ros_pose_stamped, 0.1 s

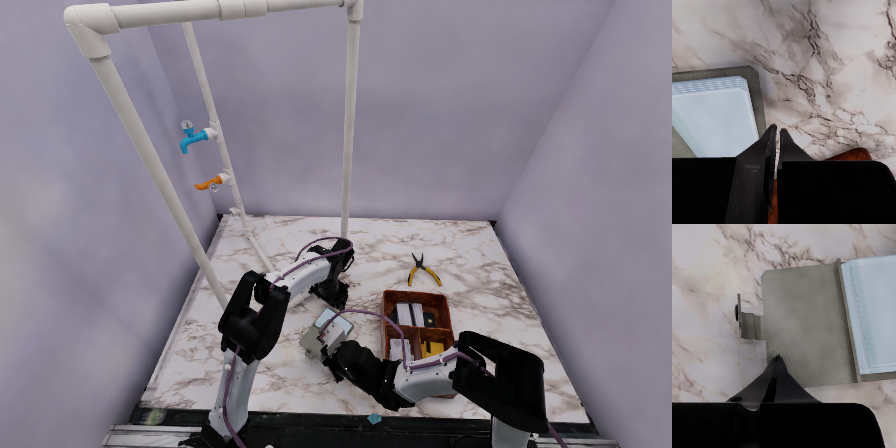R 207 96 21, 56 68 -48, 77 -64 -1, 0. L 352 57 34, 14 -4 -99, 81 -58 14, 0. Camera -85 68 834, 71 0 -71, 2 -100 1
right_pose: {position: {x: 0.2075, y: 0.0964, z: 0.0214}, orientation: {x: -0.779, y: -0.364, z: -0.460, w: 0.220}}
right_gripper: {position: 0.0000}
left_pose: {position: {x: 0.3522, y: 0.0571, z: 0.0340}, orientation: {x: 0.886, y: 0.457, z: 0.050, w: 0.051}}
left_gripper: {position: 0.0000}

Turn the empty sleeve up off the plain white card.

right_pose: {position: {x: 0.2072, y: 0.0946, z: 0.0195}, orientation: {x: -0.783, y: -0.366, z: -0.455, w: 0.214}}
left_pose: {position: {x: 0.3448, y: 0.0537, z: 0.0224}, orientation: {x: 0.887, y: 0.458, z: 0.026, w: 0.043}}
